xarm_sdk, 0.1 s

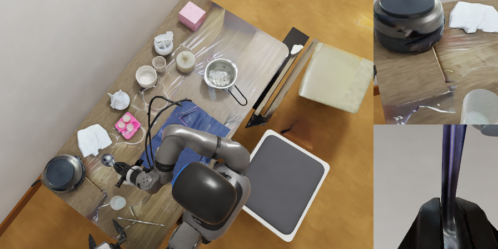R 318 87 188, 83 10 -54, -7 100 6, 7. L 227 275 192, 88 -37 -30, -38 -93 5, 82. Camera 56 49 1202, 14 -20 -97, -82 -57 0
right.set_servo_cartesian([318.1, 87.2, 187.5, 173.6, 56.8, 178.9])
right.set_gripper_position(71)
left.set_servo_cartesian([227.2, 275.0, 192.1, 171.4, -72.1, -13.9])
left.set_gripper_position(850)

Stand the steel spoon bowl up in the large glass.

right.set_servo_cartesian([324.2, 91.9, 194.0, 174.4, 59.7, 181.9])
right.set_gripper_position(0)
left.set_servo_cartesian([227.2, 275.0, 192.2, 171.5, -72.1, -13.9])
